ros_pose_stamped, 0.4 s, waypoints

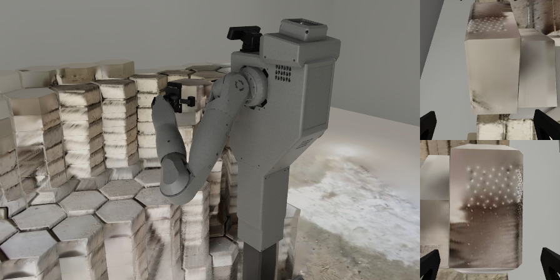R 369 -3 1436, 82 57 2, -3 1 100, 90. L 369 200 1443, 56 -83 -1, 3 3 -100, 90. Camera -1037 1148 1836, 73 -59 -34, -63 -78 0
right_pose: {position: {x: 0.3693, y: -0.0035, z: 1.4358}, orientation: {x: 0.318, y: 0.624, z: 0.629, w: 0.339}}
right_gripper: {position: 0.0900}
left_pose: {position: {x: 0.3689, y: 0.2002, z: 1.4429}, orientation: {x: -0.193, y: 0.683, z: -0.668, w: 0.222}}
left_gripper: {position: 0.0900}

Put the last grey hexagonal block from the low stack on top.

right_pose: {position: {x: 0.3679, y: -0.0039, z: 1.4355}, orientation: {x: 0.319, y: 0.623, z: 0.629, w: 0.338}}
right_gripper: {position: 0.0336}
left_pose: {position: {x: 0.3542, y: 0.2174, z: 1.4389}, orientation: {x: -0.193, y: 0.683, z: -0.671, w: 0.217}}
left_gripper: {position: 0.0899}
